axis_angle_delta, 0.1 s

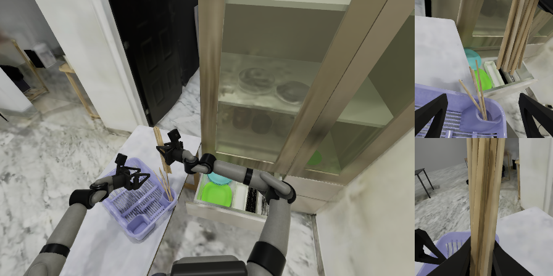R 470 191 344, 52 85 -14, 81 -53 -25, 15. L 393 270 262, 58 -69 -44, -59 -72 36, 75. Camera -59 7 986, 67 -3 -74, -4 -100 0

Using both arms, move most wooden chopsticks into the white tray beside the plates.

right position: 0.5 -3.1 -1.8; rotation: -0.43 0.31 -0.85 3.9; gripper: 0.0
left rotation: 0.02 0.44 -0.90 0.1; gripper: 7.5
